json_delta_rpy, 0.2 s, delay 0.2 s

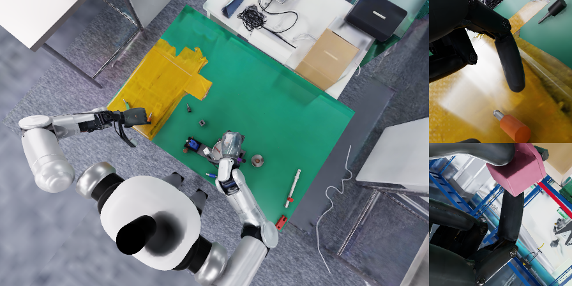R 456 -58 235, 68 -20 -71, 63 65 43, 12, tips 67 132 55, 53 122 139, 33 96 74, 11 104 76, -12 113 68. L 271 375 58, 21 -1 -98, -48 87 -11, 42, tips 51 -123 97, 3 -141 151, -10 -96 73, -31 -98 75, -50 -97 68. Camera 291 -68 1117, 11 7 -99, 59 -80 1

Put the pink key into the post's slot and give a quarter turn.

{"right": {"position": {"x": 0.3, "y": -0.6, "z": -0.6}, "grip": 0.03}, "left": {"grip": 0.42}}
